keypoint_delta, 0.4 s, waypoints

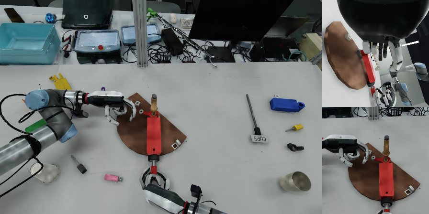R 13 811 139, -5 67 74, -100 0 -7, 26, tips -29 115 188, -30 155 190, -52 159 185, -19 106 114, -62 116 85. L -120 687 341, 51 -37 -78, -85 -7 -52, 60, tips -66 -93 182, -64 -171 185, -84 -159 173, -37 -102 119, -79 -117 77. Camera 844, 4 86 50, 100 -5 0

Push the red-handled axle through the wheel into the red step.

R499500505475500499526500503t500500500i500500500m500500500r500500500 L500500500504500502496500497t500501500i500500500r500500500
